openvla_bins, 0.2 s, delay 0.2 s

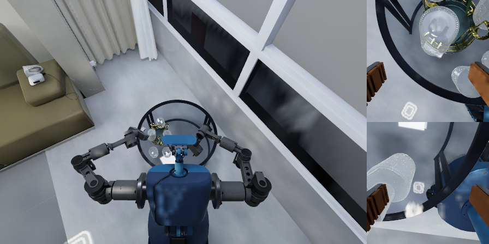R 61 244 1374, -19 53 83, 64 71 -31, 67. L -320 97 1345, 10 10 99, 86 48 -14, 68. Camera 1500, 2 -47 -88

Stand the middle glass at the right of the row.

129 128 129 128 128 128 255 128 128 128 128 128 128 255
